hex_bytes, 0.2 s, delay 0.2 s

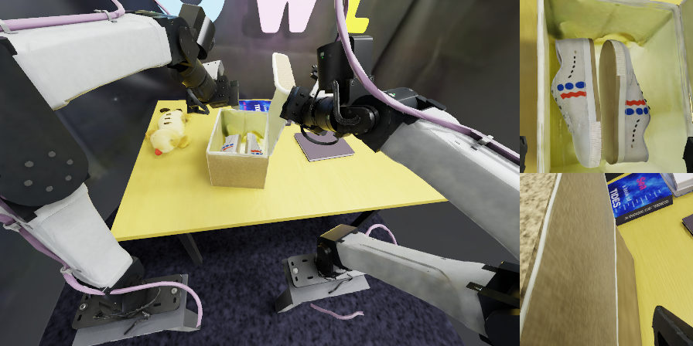R 110 234 419, -19 48 86, 92 38 -1, 55. L -87 282 491, 28 80 53, 96 -29 -7, 90. Camera 549, 6 75 66, 100 -8 0

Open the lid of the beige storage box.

8007F87FF7F57F88056277D38858018667FC868001
